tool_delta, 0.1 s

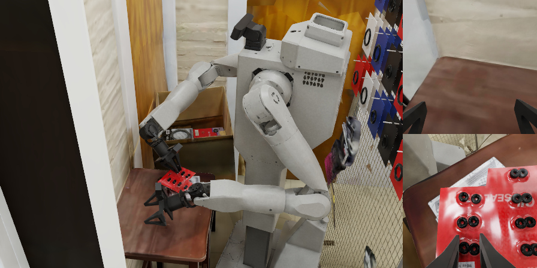R -101 1145 1401, 59 75 -30, -56 11 -82, 20. L -205 1144 1143, -93 36 -10, -11 0 99, 89. Camera 1233, 0 56 83, 100 0 0

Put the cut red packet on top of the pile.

R489504522499502500480 L500500500
